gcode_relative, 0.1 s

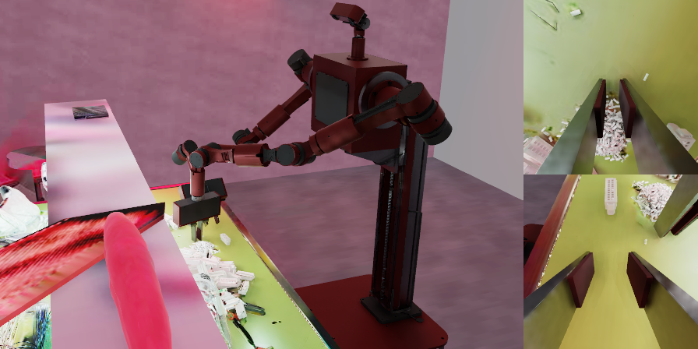R 481 -119 30, -8 64 -77, 99 13 -1, 35. L 555 -45 15, 3 -11 -99, -95 -30 0, 13. Camera 952 1673 878, -33 -88 -34, -94 35 0

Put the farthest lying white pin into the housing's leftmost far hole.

T1 G91 G1 X0.0 Y0.0 Z0.0 A0.0 B0.0 C0.0 S36.4
T2 G91 G1 X0.2 Y0.8 Z-0.6 A0.0 B0.0 C0.0 S13.6
